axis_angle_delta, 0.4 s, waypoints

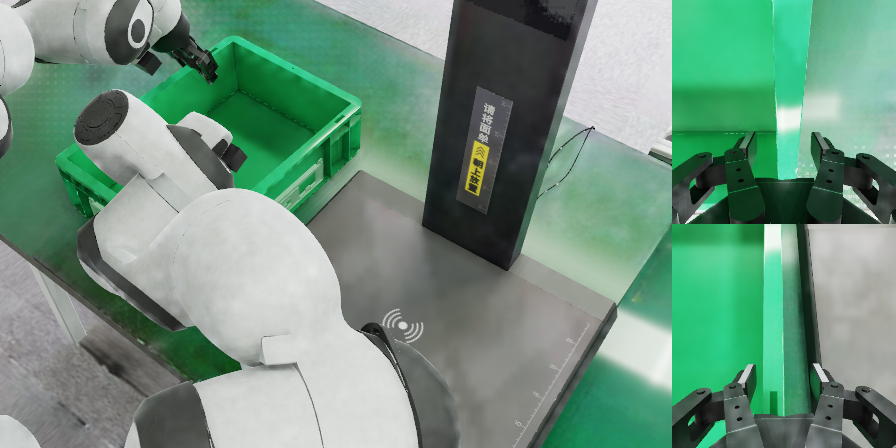R 513 367 106, 41 -5 -91, -5 -100 3, 49. L 747 642 106, 42 -1 -91, 4 100 1, 49. Camera 40 -168 949, 52 38 -77, 59 -81 0

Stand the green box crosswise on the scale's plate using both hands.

right position: 0.9 0.8 -0.1; rotation: 0.85 -0.43 0.31 1.8; gripper: 4.9
left position: 1.0 0.2 -0.3; rotation: -0.51 -0.83 0.24 1.6; gripper: 4.9
